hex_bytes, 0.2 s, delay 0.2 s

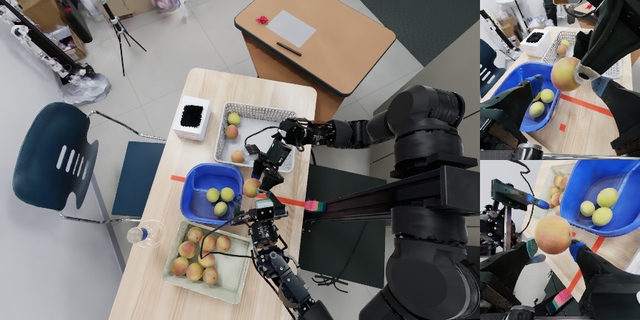R 50 661 119, -47 53 -70, -25 68 69, 48. L 40 651 100, -19 37 91, 98 11 16, 77. Camera 850, 0 95 30, 100 0 0

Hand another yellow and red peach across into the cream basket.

8008008007F980280FCFE7FB80481180E80680AB00
